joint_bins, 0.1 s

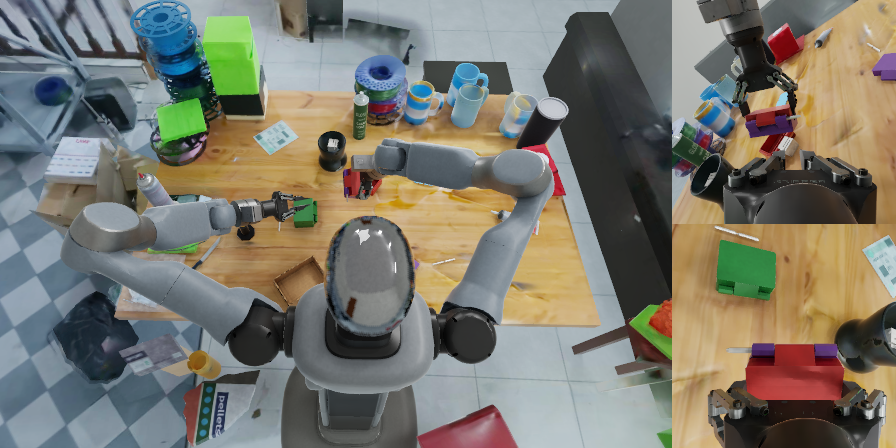R joints -128 -65 84 90 59 -29 -26, 576 -4 123, 31 30 -90, 94 7 35, 94. L joints 96 35 -29 -115 -44 -30 -1, 464 150 184, 46 -76 -46, -79 -12 -60, 18. Camera -190 39 1229, 48 2 -88, 2 -100 -1

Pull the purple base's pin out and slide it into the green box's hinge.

128 128 128 128 128 128 128 130 138 123 115 128 102 135 142 42
